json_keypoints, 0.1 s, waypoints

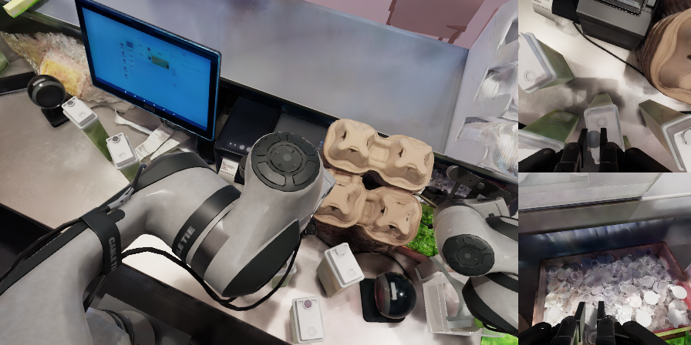R 607 -253 91, 69 -11 -71, -17 -99 -1, 17. L 296 79 247, 8 2 -100, 39 -92 1, 17. Camera 105 27 906, 41 18 -89, 41 -91 0
{"right": {"points": [523.6, -240.3, 176.5, 610.1, -235.1, 91.4, 603.8, -271.7, 90.8]}, "left": {"points": [287.0, 76.4, 366.4, 303.7, 61.6, 247.0, 289.2, 96.0, 246.5]}}

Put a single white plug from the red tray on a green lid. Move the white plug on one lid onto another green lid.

{"right": {"points": [467.6, -235.9, 219.0, 550.1, -248.1, 132.1, 544.7, -267.3, 132.1]}, "left": {"points": [294.9, 145.4, 370.8, 304.8, 138.9, 250.9, 298.0, 157.8, 251.0]}}
